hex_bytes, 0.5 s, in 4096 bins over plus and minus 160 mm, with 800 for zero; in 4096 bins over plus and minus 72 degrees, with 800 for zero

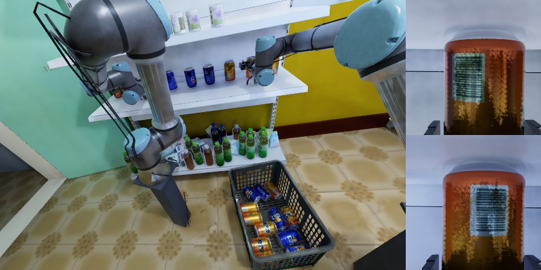R 240 275 1008, 2 -1 100, -100 0 2, 87. L -389 268 1030, 8 0 100, -100 1 8, 88. Camera 367, -11 61 78, 98 18 0

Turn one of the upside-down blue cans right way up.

77F81239B80981B7FC00075A5F84107A8810806000
